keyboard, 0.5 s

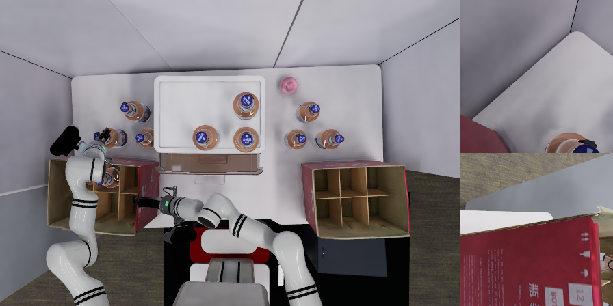R -320 1145 -179, -76 64 0, -64 -76 4, 22. L -464 1179 14, -29 93 23, 63 0 78, 53. Camera 1400, -3 100 -2, 100 3 0

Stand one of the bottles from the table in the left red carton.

R> x22 L> a5 f10 w4 x1
